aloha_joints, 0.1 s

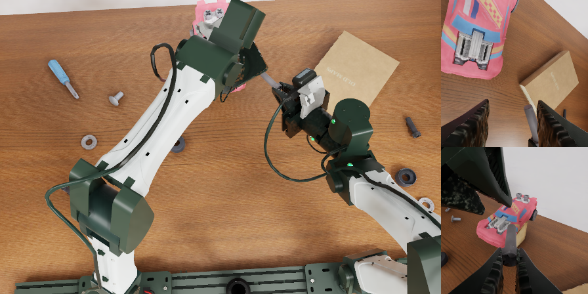R joints 11 79 30 36 -23 -6, 376 -104 205, 81 56 -20, 57 -82 2, 18. L joints -34 114 109 -52 -1 -56, 422 -35 223, 47 -30 -83, 27 -85 45, 50. Camera 16 28 886, 33 -1 -94, -5 -100 -1
[-0.598, 1.989, 1.909, -0.916, -0.013, -0.979, 0.54, 0.189, 1.382, 0.518, 0.636, -0.405, -0.099, 0.19]

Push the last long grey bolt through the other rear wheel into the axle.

[-0.589, 2.028, 1.929, -0.876, -0.113, -0.877, 0.71, 0.093, 1.520, 0.612, 0.615, -0.636, -0.214, 0.04]
